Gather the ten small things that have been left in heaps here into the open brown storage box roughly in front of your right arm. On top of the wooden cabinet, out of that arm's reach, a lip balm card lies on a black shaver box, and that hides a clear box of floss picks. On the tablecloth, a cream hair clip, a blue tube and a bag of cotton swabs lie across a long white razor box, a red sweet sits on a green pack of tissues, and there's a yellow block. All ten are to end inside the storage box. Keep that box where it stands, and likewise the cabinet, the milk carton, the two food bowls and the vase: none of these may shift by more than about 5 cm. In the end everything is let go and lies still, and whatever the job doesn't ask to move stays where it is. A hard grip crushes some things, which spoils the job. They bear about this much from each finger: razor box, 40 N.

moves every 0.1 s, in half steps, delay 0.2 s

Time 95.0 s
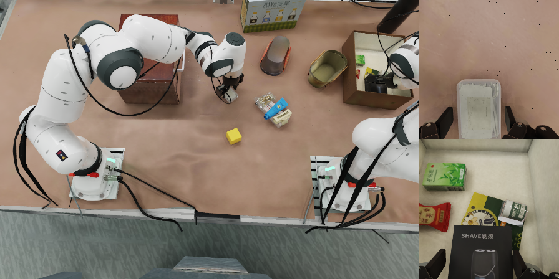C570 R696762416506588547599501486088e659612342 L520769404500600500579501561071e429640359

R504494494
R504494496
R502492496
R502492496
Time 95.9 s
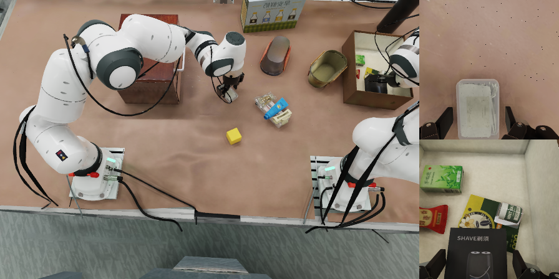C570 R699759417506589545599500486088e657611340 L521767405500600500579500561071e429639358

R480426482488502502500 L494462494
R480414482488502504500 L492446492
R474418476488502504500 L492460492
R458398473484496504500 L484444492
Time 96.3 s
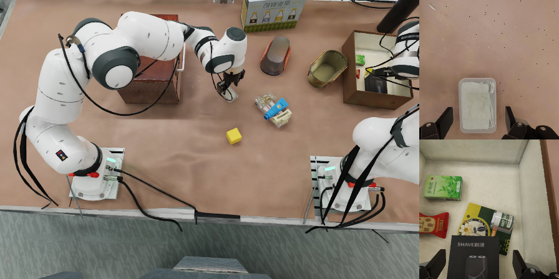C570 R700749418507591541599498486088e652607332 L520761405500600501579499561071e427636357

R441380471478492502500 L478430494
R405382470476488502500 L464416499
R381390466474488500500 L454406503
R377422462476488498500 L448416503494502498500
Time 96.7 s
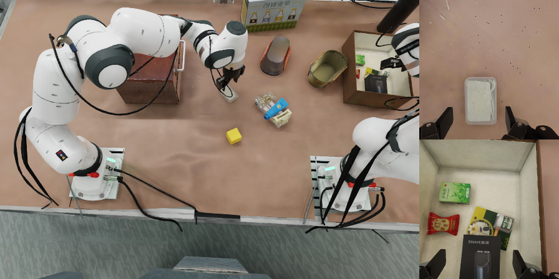C570 R695734418504594534600499491088e642603320 L519752406499600502579499562071e424631355

R381452464478490496500 L448430501494504498500
R391474466478492496500 L452442497494504498500
R423490471482496496500 L466464493494504498500
R426494475484496496500 L468468493494504498517
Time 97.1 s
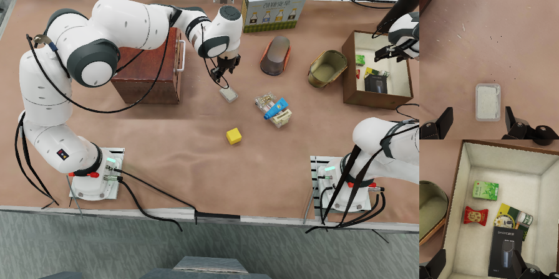C570 R677722416501597525600499499088e631601308 L511740409499600503578499562071e418624352

R422496475482494496500 L466468495492504498517
R410494476480492496500 L462462497492504498517
R428492479484496496500 L470466499492504498505
R426488483486496496500 L466464499494504496500
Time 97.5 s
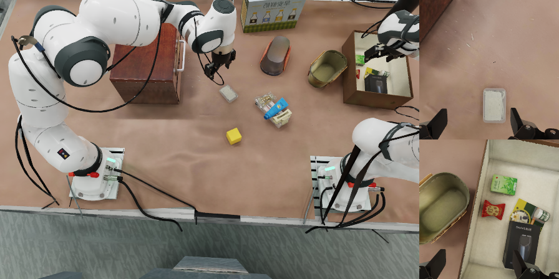C570 R664721414500598517600499504088e626602304 L505734410498600503578500562088e414620349

R424488483484494496500 L462464499494506496500
R412490484482492496500 L456462499494506496500
R430490487486496494500 L464468497494504498500
R428492487486496494500 L464468499494504498500
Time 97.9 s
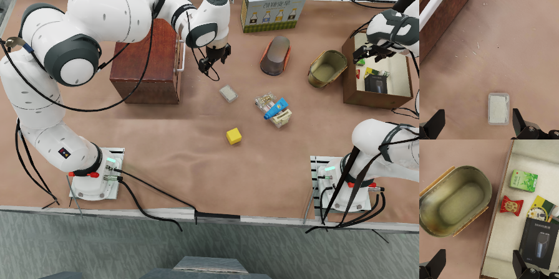C570 R654721413499599512600500509088e625602302 L500730412499600502578499562088e410617347

R426494485484494494500 L462466499494504498500
R414494484482494496500 L458464501494506498500
R434494487486496494500 L466472501494504496500
R430496489488496494500 L462470503494504496500
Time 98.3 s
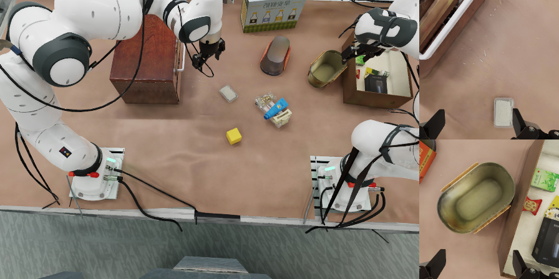C570 R642720412498600507599501513088e623603301 L494726413498600502578500562088e406614345

R428500489490494494500 L458470503496504496500
R416502490490492496500 L452468505496506498500
R432502491492496496500 L464474501496504498500
R426504493492496496500 L460472503494504498500
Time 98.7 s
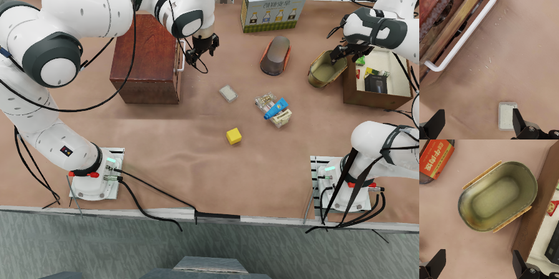C570 R630720411498600503598501518088e623603301 L488722415499600502578500562088e402612343

R422506493494496496500 L458470505494504496500
R408508494494494496500 L452470507496506496500
R426508493494496498500 L462474505496504496500
R420508495494496498500 L460474505496504496500
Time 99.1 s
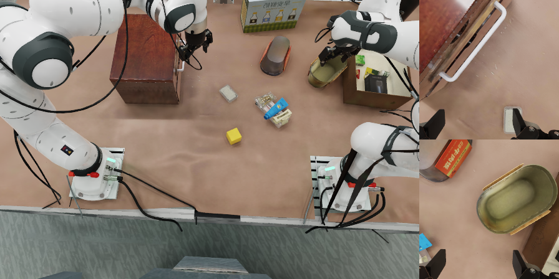C570 R619720410499600503597500523088e622603300 L481718417498600502578500562088e399609340

R418510495494496500500 L458472503496504496500
R406512498494494500500 L454470507496506498500
R422512497494496500500 L464476505496506498500
R418512499496496500500 L462474505496504496500
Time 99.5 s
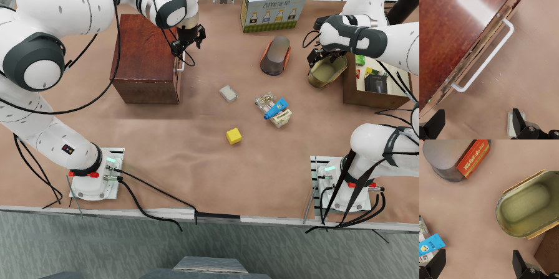C570 R608721409500600502596500527088e622603300 L474715419498600502578500562088e396608338

R414512500496496500500 L460474505496504496500
R404514500496494498500 L452474507496504496500
R422514501 L462478505496504496500
R420516503498494498500 L460476507496506496500
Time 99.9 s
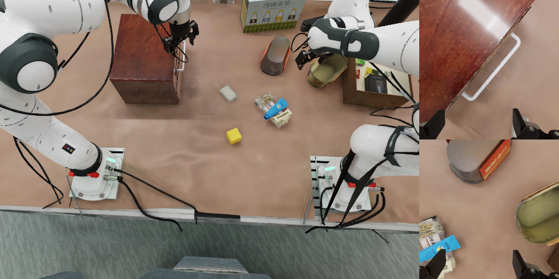C570 R596722407499600501595501531088e622603302 L468712421498600502578500562088e393606335

R418518505498494498500 L460476507496506496500
R406518506498492498500 L454474509496506496500
R422516505 L464478505496504496500
R418518503498494498500 L462476507496504496500
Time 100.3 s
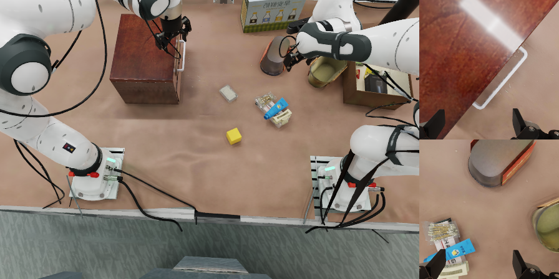C570 R585723407499600501593500536088e622603306 L461709423498600502578500562088e390605333

R416520504500494498500 L460474507496504496500
R404524504500494498500 L454472509496506496500
R420520503 L466478507496506496500
R414522502498496500500 L464476507498504496500
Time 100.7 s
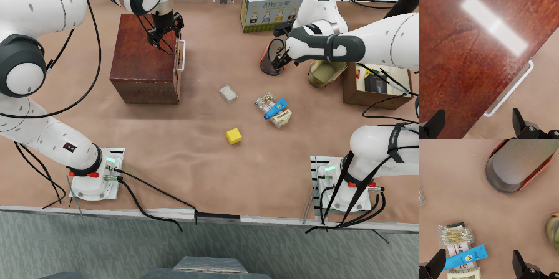C570 R572725406500600501591499541088e624603313 L452706425498600501578501562088e388604330

R412524504498494500500 L462476507498504496500
R400528504498492500500 L456474507498506496500
R416526502 L464478505496506496500
R412530502496496502500 L462476507496506496500
